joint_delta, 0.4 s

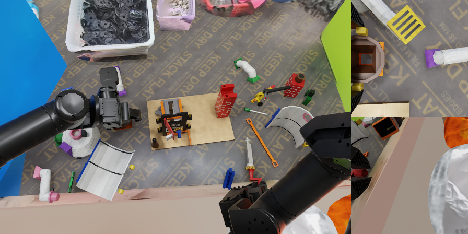R joints -116 -22 161 -145 45 33 85, 300 -263 28, 45 -53 -72, -1 80 -60, 12. L joints -88 45 -98 -93 150 28 67, 518 183 47, 26 3 -97, 13 -99 0, 89. Camera 146 3 873, 42 0 -91, 0 -100 0

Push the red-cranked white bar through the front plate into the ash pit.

R284369480395421380410488 L500500500500500500500459
